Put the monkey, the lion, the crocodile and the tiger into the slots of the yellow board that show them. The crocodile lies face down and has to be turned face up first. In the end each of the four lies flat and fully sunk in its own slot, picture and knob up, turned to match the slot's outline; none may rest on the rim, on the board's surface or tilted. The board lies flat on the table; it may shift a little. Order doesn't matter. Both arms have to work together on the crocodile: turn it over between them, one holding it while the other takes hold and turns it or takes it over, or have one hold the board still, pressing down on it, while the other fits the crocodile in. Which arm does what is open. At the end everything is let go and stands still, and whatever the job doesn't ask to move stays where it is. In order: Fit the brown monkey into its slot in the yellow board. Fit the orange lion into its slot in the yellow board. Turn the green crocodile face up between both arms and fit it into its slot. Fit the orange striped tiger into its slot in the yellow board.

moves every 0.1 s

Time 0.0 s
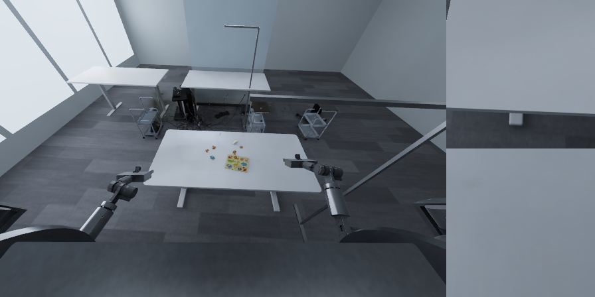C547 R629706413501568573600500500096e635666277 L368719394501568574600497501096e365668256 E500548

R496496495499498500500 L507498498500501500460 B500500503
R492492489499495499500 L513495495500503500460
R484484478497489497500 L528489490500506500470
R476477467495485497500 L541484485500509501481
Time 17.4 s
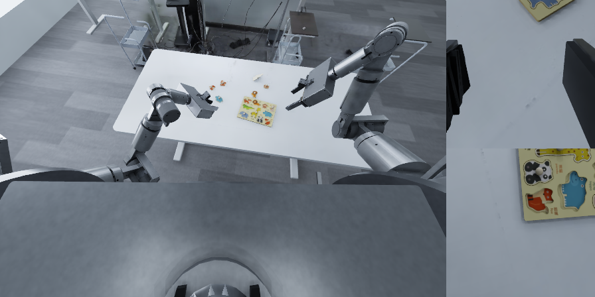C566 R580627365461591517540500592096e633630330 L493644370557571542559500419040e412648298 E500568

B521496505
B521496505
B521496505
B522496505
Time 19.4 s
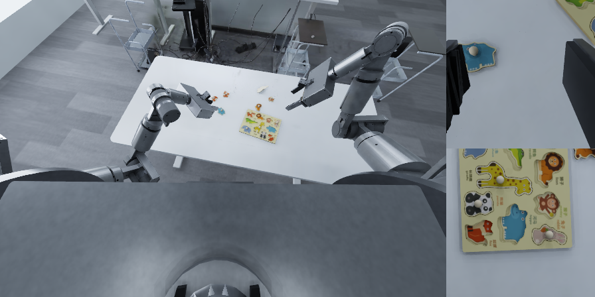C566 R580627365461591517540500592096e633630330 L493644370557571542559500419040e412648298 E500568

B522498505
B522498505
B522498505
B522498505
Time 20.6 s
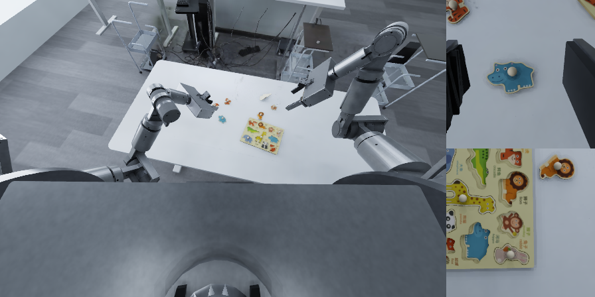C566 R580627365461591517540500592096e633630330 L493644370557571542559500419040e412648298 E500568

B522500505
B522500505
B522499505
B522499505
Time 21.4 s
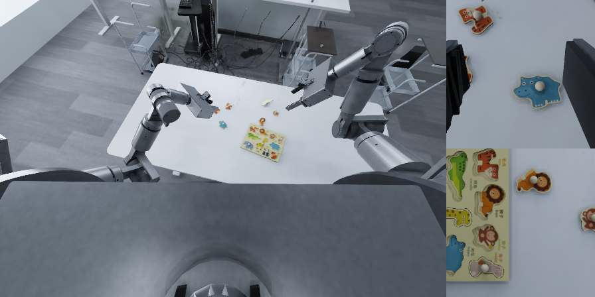C566 R580627365461591517540500592096e633630330 L493644370557571542559500419040e411648298 E500568

B522500505
B522500505
B522499505
B522499505
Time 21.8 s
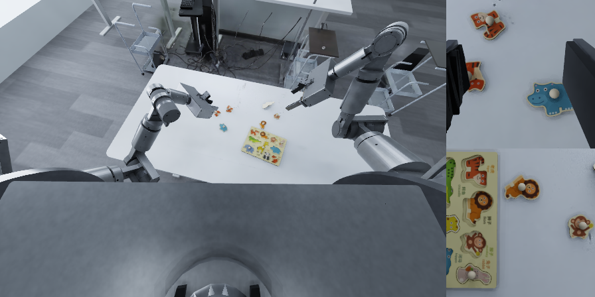C566 R580627365461591517540500592096e633630330 L493644370557571542559500419040e411648298 E500568

B522499505
B522499505
B522500505
B522500506
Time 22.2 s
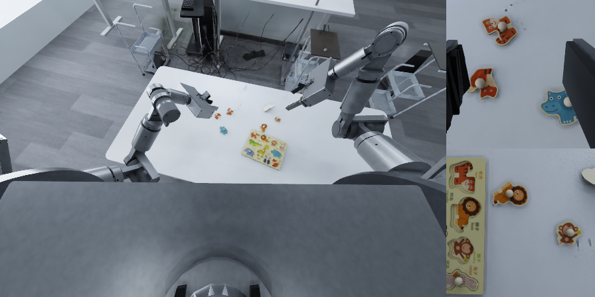C566 R580627365461591517540500592096e633630330 L493644370557571542559500419040e412648298 E500568

B522500506
B522499505
B522499505
B517500504
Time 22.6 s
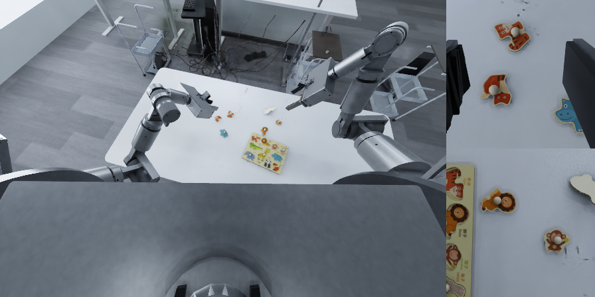C566 R580627365461591517540500592096e633630329 L493644370557571542559500419040e412648297 E500568

B512500503
B507501502
hold
hold
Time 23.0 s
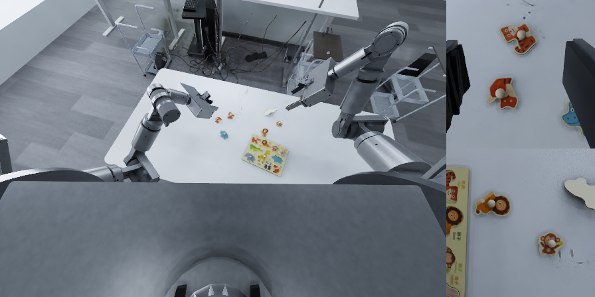C566 R580627365461591517540500592096e633630329 L493644370557571542559500419040e412648298 E500568

hold
hold
R502507501499497499460
R503514502498494497460
R507529505498488493462
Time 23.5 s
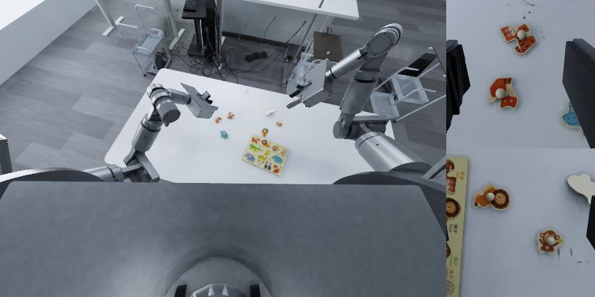C566 R581631366464592513532500595050e635631329 L493644370557571542559500419040e412648298 E500568

R510541507497483491473
R513550507497480488492
R514555508498477487500
R515556508499477487500
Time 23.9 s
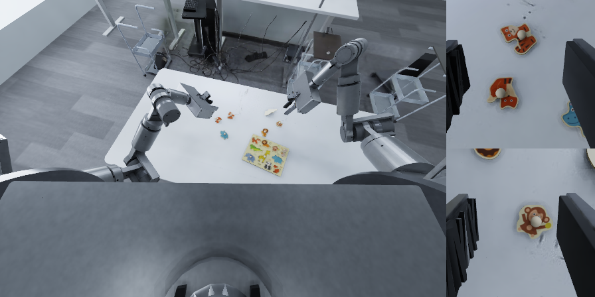C566 R586654369479598500499500600033e643632326 L493644370557571542559500419040e412648298 E500568

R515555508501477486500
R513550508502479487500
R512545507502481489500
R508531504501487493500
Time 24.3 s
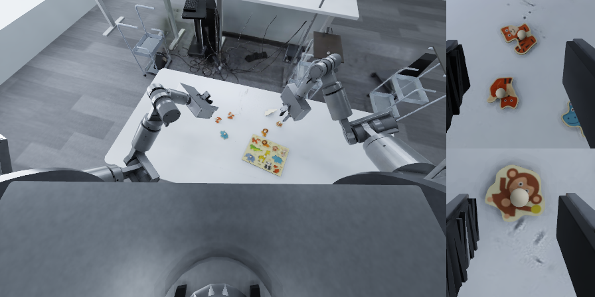C566 R592675373498600499468500595033e646633324 L493644370557571542559500419040e412648298 E500568

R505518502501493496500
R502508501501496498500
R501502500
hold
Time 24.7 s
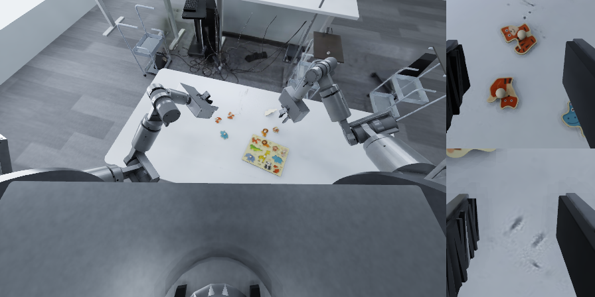C566 R592677373500600500465500593033e646634324 L493644370557571542559500419040e412648298 E500568

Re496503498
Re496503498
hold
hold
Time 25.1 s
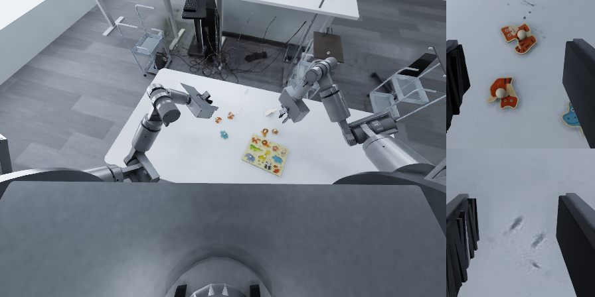C566 R592677373500600500464500593033e646634324 L493644370557571542559500419040e412648298 E500568

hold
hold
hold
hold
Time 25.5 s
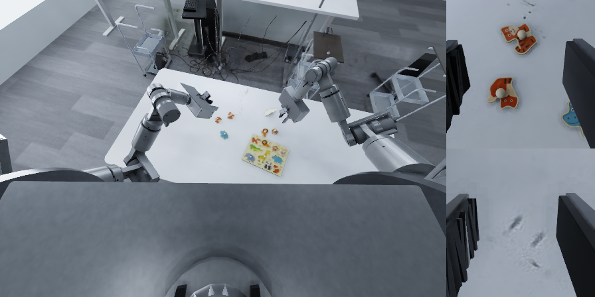C566 R592677373500600500464500593033e645635323 L493644370557571542559500419040e412648298 E500568

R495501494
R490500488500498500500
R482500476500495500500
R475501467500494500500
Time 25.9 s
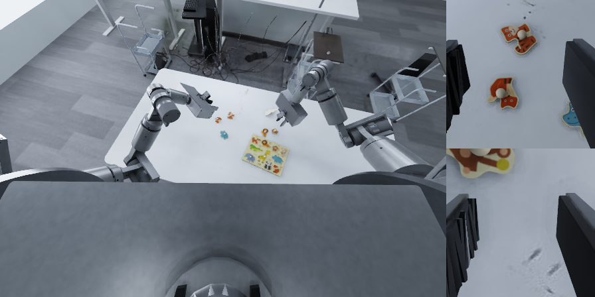C566 R586677365500600500460500592033e643637322 L493644370557571542559500419040e412648298 E500568

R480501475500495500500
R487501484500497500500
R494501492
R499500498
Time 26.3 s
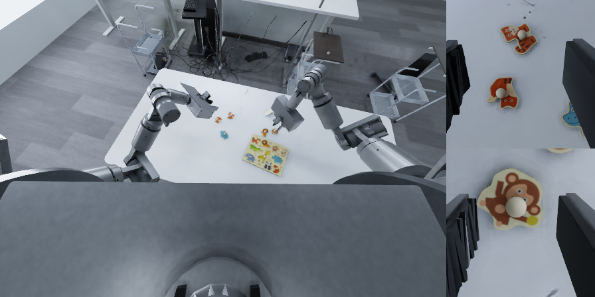C566 R582677359500600500456500590033e641639320 L493644370557571542559500419040e412648298 E500568

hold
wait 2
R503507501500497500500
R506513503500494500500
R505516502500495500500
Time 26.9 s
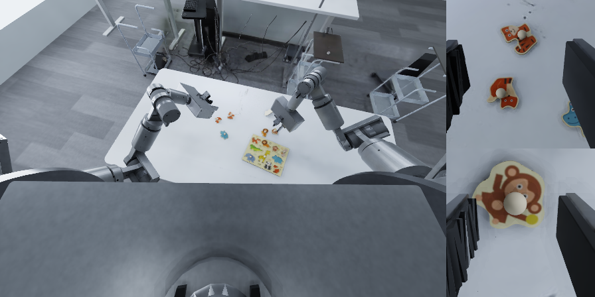C566 R583680360500600500451500587033e642639319 L493644370557571542559500419040e412648298 E500568

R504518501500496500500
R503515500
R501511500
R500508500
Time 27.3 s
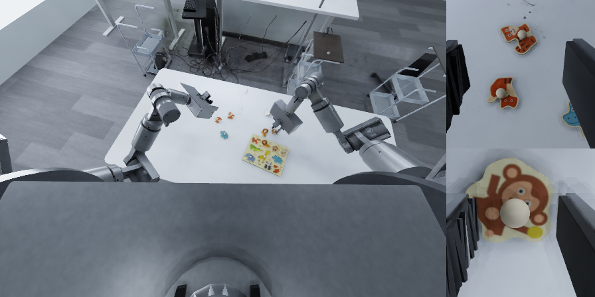C566 R584686360500600500449500586033e644640317 L493644370557571542559500419040e412648298 E500568

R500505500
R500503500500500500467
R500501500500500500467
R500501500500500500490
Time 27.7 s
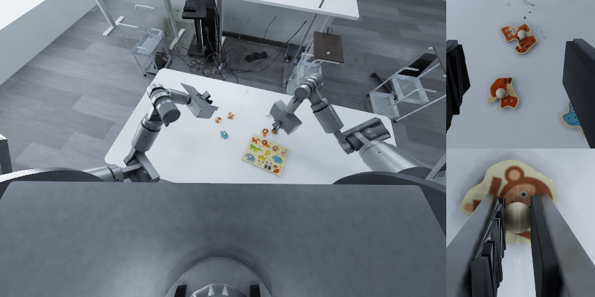C566 R584687360500600500449500586011e644641317 L493644370557571542559500419040e412648298 E500568

R500501500500500500490
R500500500500500500490
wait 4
R500494500500500500508
R500488500
R499483492500509500500
R498481485500518500500
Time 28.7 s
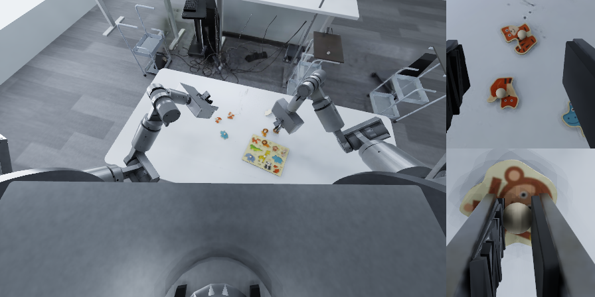C566 R584681358500600500458500591011e643641317 L493644370557571542559500419040e412648298 E500568

R497488478500528500500
R497495472500537500500
R497499471500540500500
R496501472500541500500
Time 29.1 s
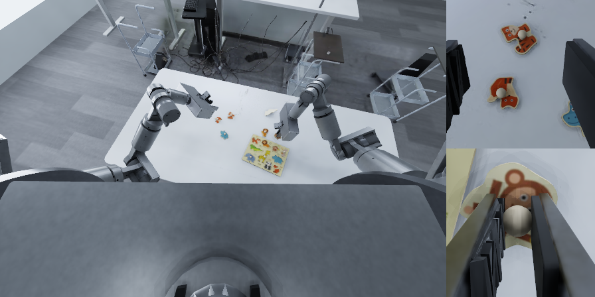C566 R583678346501600500516500599011e637647310 L493644370557571542559500419040e412648298 E500568

R496501471500540501500
R496501471500540501500
R496503472500536500500
R496504472500530500500
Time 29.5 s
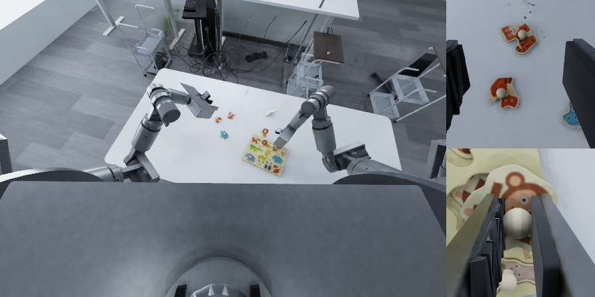C566 R581679334501600500569499573011e630654298 L493644370557571542559500419040e412648298 E500568

R498506482500520500500
R499509491500511500500
R499506495500505500500
R500502498
